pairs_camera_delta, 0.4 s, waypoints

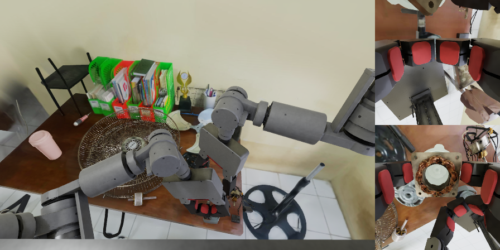R 110 247 787, -3 72 70, 65 54 -53, 84. L 108 361 722, 40 71 57, 88 -13 -45, 0. Base. Camera 799, 0 -72 -70

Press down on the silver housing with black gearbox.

R: position x=+2 y=+2 z=+5 grip=-18 | L: position x=+0 y=+0 z=+0
